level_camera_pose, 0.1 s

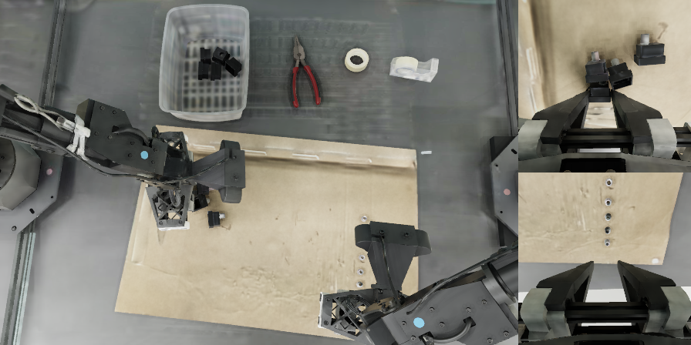R 127 709 -44, -3 100 0, 99 3 -11, 27. L -166 768 157, 0 100 1, 5 1 -100, 25. Camera 788, -4 97 24, 100 4 0
R532677239497600500599503489027 L458692289500600501505501400025

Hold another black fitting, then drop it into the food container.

R527670248483598505597518486028 L459691289500600501505501400000
